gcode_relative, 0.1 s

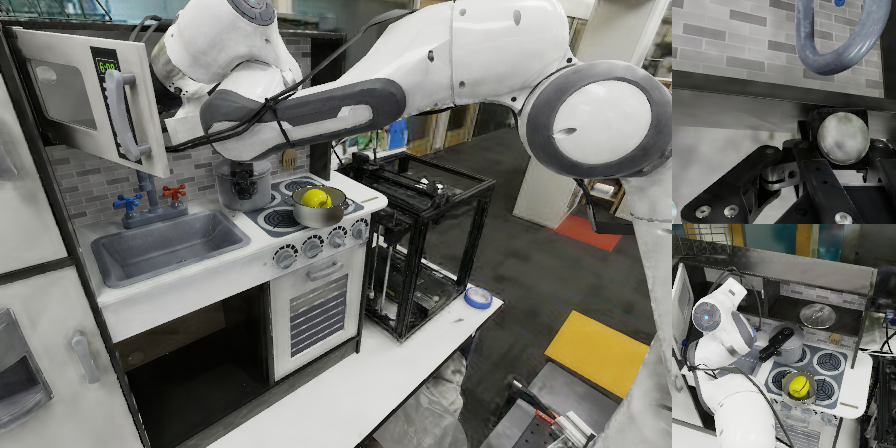R 813 375 744, 81 26 -53, -31 95 -1, 30. Camera 91 531 904, 65 -59 -48, -65 -76 5

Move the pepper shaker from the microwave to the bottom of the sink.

G91 G1 X0.0 Y0.0 Z0.0 A0.0 B0.0 C0.0 S0.0
